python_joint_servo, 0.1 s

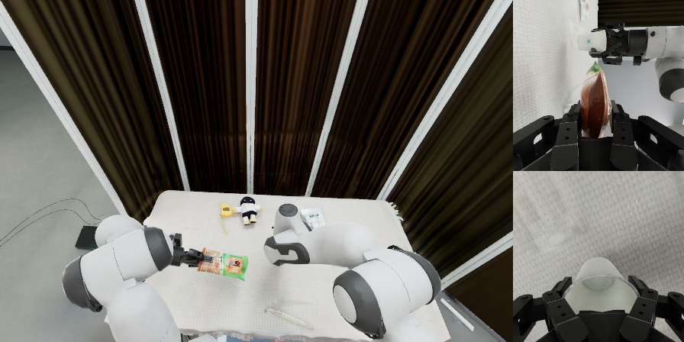R joints 8 14 14 -133 -8 147 99, 477 -43 100, 0 -1 -100, -91 42 -1, 65. L joints 32 24 3 -132 -55 84 26, 384 260 161, -1 -99 -16, 0 -16 99, 28. Camera -45 60 1150, 70 3 -72, 6 -100 3
right.servo_j([0.147, 0.250, 0.252, -2.329, -0.140, 2.569, 1.729])
right.gripper.move(0.065)
left.servo_j([0.561, 0.425, 0.051, -2.302, -0.954, 1.471, 0.459])
left.gripper.move(0.028)

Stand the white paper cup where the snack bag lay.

right.servo_j([0.071, 0.237, 0.241, -2.323, -0.103, 2.550, 1.542])
left.servo_j([0.505, 0.352, 0.010, -2.406, -1.033, 1.558, 0.454])
